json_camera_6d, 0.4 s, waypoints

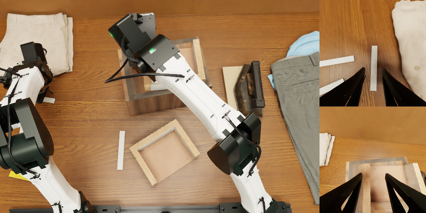R -31 -170 778, 3 -36 93, 99 -9 -6, 53. L -438 -46 931, -53 22 82, 17 -92 35, 38. Camera 907, -1 -35 -94
{"right": {"position": [-0.031, -0.170, 0.778], "rotation": [-0.103, -0.930, -0.352, 0.994, -0.086, -0.062], "gripper": 0.053}, "left": {"position": [-0.438, -0.046, 0.931], "rotation": [-0.830, -0.326, -0.452, 0.168, -0.920, 0.354], "gripper": 0.038}}

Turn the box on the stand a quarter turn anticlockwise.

{"right": {"position": [-0.047, -0.158, 0.775], "rotation": [-0.086, -0.944, -0.318, 0.995, -0.095, 0.011], "gripper": 0.054}, "left": {"position": [-0.438, -0.046, 0.931], "rotation": [-0.829, -0.326, -0.454, 0.168, -0.920, 0.354], "gripper": 0.037}}
